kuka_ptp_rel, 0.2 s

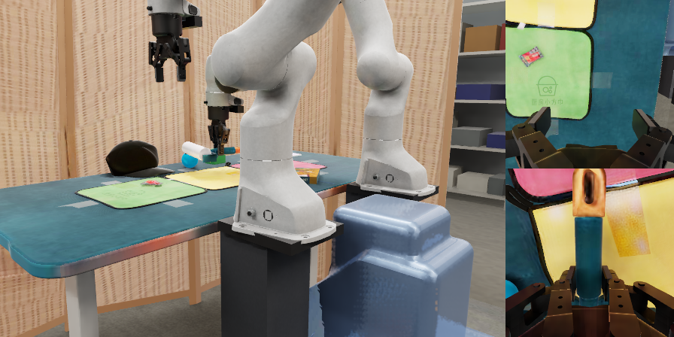R joints 9 22 8 -124 -8 147 83, 544 -88 81, 3 -2 -100, -97 26 -3, 26. L joints 1 -41 1 -153 -1 112 45, 331 257 316, 0 -3 -100, -100 -3 0, 85. Camera -598 898 288, 69 -70 -18, -71 -70 0

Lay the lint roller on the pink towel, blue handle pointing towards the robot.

R: PTP_REL {A1 -0.03, A2 0.11, A3 -0.01, A4 -0.06, A5 0.27, A6 0.20, A7 -0.19}
R: GRIP(0.2)
